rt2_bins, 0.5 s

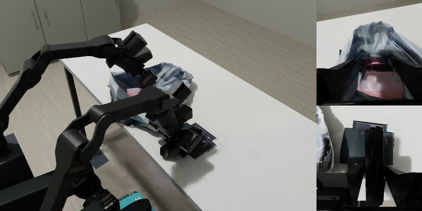R 508 -192 31, 39 -7 -92, 9 -99 11, 36. L 582 106 105, 68 8 -73, -1 -99 -12, 86. Camera 58 -688 742, 45 62 -64, 81 -59 0

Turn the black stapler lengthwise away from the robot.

0 127 129 122 128 128 128 255 128 128 128 128 128 128 0
